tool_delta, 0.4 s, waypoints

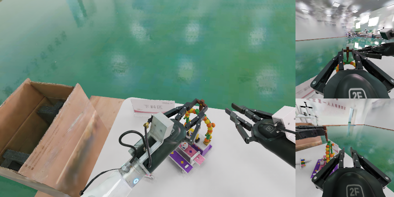R 214 483 334, -51 17 84, 84 -9 53, 23. L 104 432 318, 74 -10 66, 66 0 -75, 33. Camera 719, -9 76 64, 99 12 0

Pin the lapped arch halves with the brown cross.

R500500500500500500501 L500498505500500501481
